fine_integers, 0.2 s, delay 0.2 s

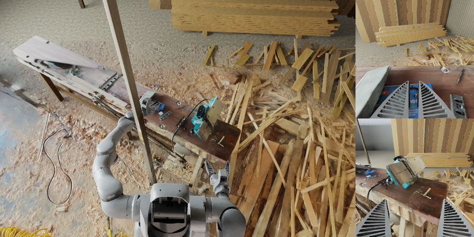R 332 -262 152, 92 -2 -39, -2 -100 0, 119. L 835 136 55, 77 -42 -48, -48 -88 0, 18. Camera -161 -19 1346, 55 0 -83, 2 -100 2
33182,-26240,15231,26102,-307,17268,11889,83519,13567,5520,24240,-6246,14411,1823

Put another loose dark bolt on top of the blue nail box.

33182,-26240,15230,26102,-307,17268,11889,83795,13471,5124,24244,-6165,14563,0
